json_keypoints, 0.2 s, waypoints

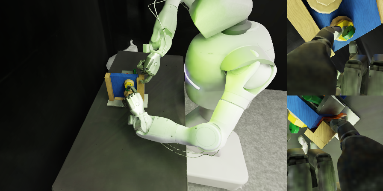R 415 -21 214, 64 -16 -75, -16 -98 7, 41, tips -53 -65 201, -52 -117 200, -29 -73 101, -9 -76 96, 11 -84 87. L 477 61 162, 50 -82 -28, 33 -12 94, 27, tips -46 78 195, -45 114 195, -23 80 98, -2 81 92, 15 86 84. Camera 364 727 826, 4 -70 -72, -100 -5 0
{"right": {"points": [338.2, -2.3, 303.8, 420.2, 9.0, 211.7, 410.2, -51.1, 215.7], "thumb": [-53.5, -65.3, 200.5], "index": [-51.7, -116.7, 199.8], "middle": [-29.1, -73.4, 100.8], "ring": [-8.9, -76.5, 95.9], "little": [10.6, -84.5, 87.0]}, "left": {"points": [416.6, 159.3, 195.5, 484.8, 58.6, 183.6, 469.5, 64.1, 140.0], "thumb": [-45.7, 78.2, 195.1], "index": [-44.7, 114.3, 194.7], "middle": [-23.1, 79.9, 98.1], "ring": [-2.3, 81.1, 92.4], "little": [14.9, 85.8, 84.0]}}

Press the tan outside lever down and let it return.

{"right": {"points": [338.2, -2.4, 303.8, 416.8, -11.2, 213.0, 413.6, -30.9, 214.3], "thumb": [-53.4, -65.6, 200.4], "index": [-51.5, -116.4, 199.8]}, "left": {"points": [425.4, 167.3, 203.5, 488.2, 70.3, 169.9, 480.4, 73.6, 151.8], "thumb": [-37.5, 92.9, 186.6], "index": [-39.4, 98.0, 187.2], "middle": [-23.1, 80.0, 98.0]}}
